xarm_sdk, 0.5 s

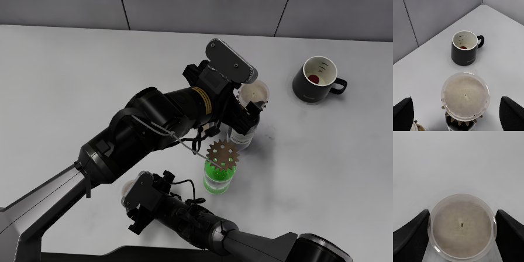R 238 150 41, 35 68 -64, 89 -46 0, 56. L 381 -56 298, 54 -55 -64, -70 -71 2, 78. Camera 96 -1 865, 34 2 -94, 7 -100 0
right.set_servo_cartesian([237.5, 149.9, 40.8, -179.6, -50.0, 62.6])
right.set_gripper_position(479)
left.set_servo_cartesian([381.4, -56.3, 297.5, 178.5, -50.0, -43.4])
left.set_gripper_position(664)

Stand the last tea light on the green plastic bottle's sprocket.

right.set_servo_cartesian([193.4, 83.8, 181.4, -191.1, -47.2, 79.3])
right.set_gripper_position(136)
left.set_servo_cartesian([332.2, 108.3, 288.7, 167.7, -42.5, -19.2])
left.set_gripper_position(667)
